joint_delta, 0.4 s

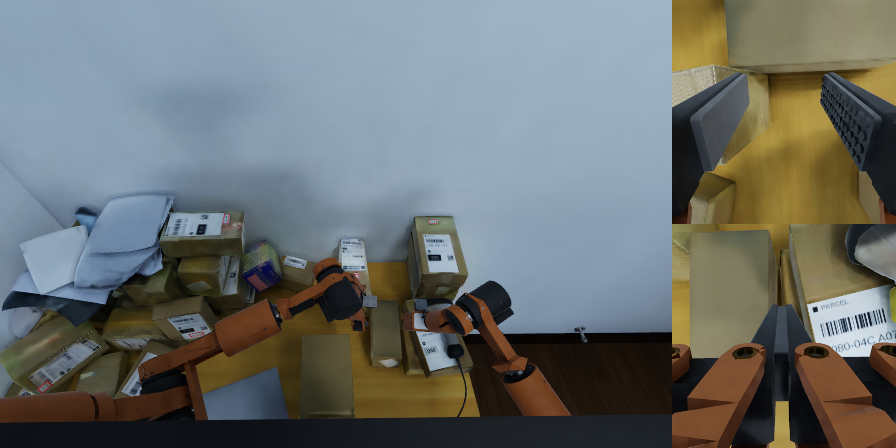R joints 114 -79 -119 -94 11 89 33, 422 -200 132, 40 3 -92, -5 -100 -5, 0. L joints -109 -109 153 -72 -5 77 31, 446 -83 145, 20 -29 -94, -97 8 -23, 48. Torso joints 115. Base. Camera 59 1 936, 66 -1 -75, -1 -100 0

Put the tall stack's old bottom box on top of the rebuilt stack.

R498502500521509480497500 L496476508563514488490501 B500500500
